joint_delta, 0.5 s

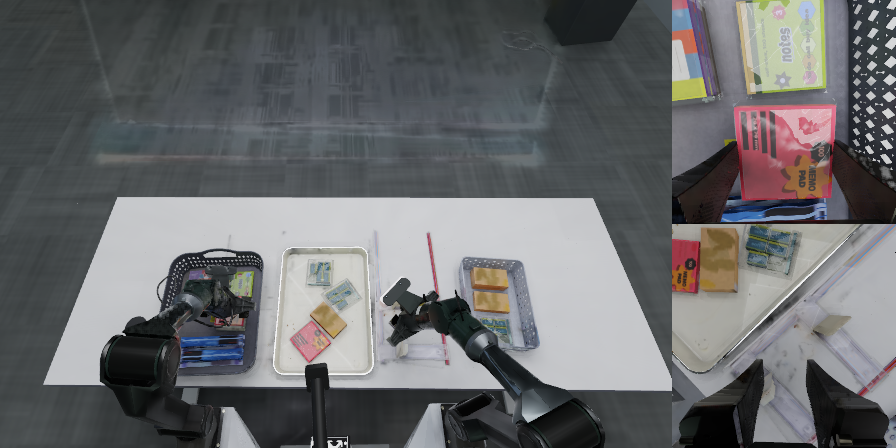R joints 24 70 -35 12 39 -32, 220 -171 117, 28 26 -92, 70 -71 1, 37. L joints -5 93 -39 -5 30 0, 275 271 48, 17 -1 -99, -5 -100 0, 76. Camera -84 -18 1031, 54 0 -84, -1 -100 -1

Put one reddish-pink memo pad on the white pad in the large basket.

R500500500500500500501 L500536523494448503494
